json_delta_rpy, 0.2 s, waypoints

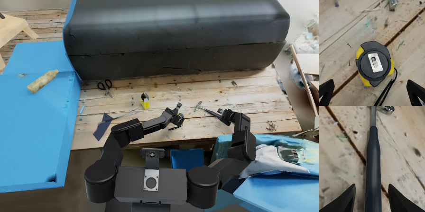R 572 -443 55, 55 37 -75, 81 -45 37, 44. L 529 -119 82, 46 -34 -82, -59 -81 1, 99. Camera -168 -41 1265, 55 3 -83, 5 -100 0

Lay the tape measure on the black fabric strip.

{"right": {"position": {"x": 0.0, "y": 0.1, "z": -0.1}, "rotation": {"roll": 0.1, "pitch": -0.1, "yaw": 0.1}}, "left": {"position": {"x": 0.0, "y": -5.6, "z": -10.6}, "rotation": {"roll": 0.0, "pitch": 0.0, "yaw": -0.5}}}
